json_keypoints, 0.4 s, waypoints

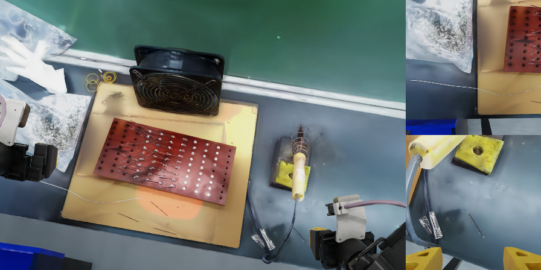R 240 -324 208, 49 23 -84, 31 -95 -8, 38. L 276 276 307, 45 0 -90, 0 -100 -1, 94. Camera 95 -97 1102, 32 6 -95, 17 -99 0
{"right": {"points": [181.1, -351.8, 308.2, 231.3, -296.5, 209.9, 249.3, -351.5, 205.3]}, "left": {"points": [222.3, 275.1, 414.7, 275.4, 218.6, 306.9, 276.0, 332.6, 307.7]}}

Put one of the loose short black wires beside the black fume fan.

{"right": {"points": [173.5, -404.6, 135.9, 211.9, -325.9, 51.4, 242.8, -352.2, 50.7]}}
